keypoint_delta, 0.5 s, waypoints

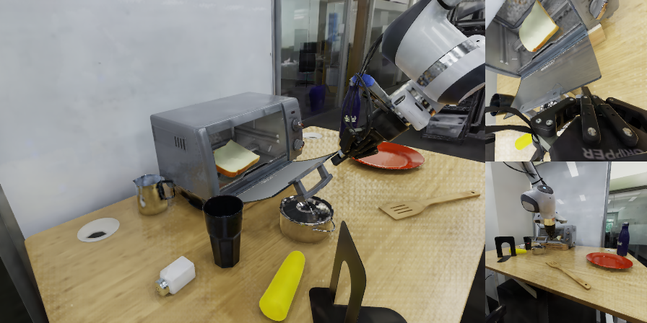R 225 276 611, -66 72 21, 73 54 41, 0. Camera 411, -1 41 91, 100 3 0

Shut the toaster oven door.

R430411553515518493519511510
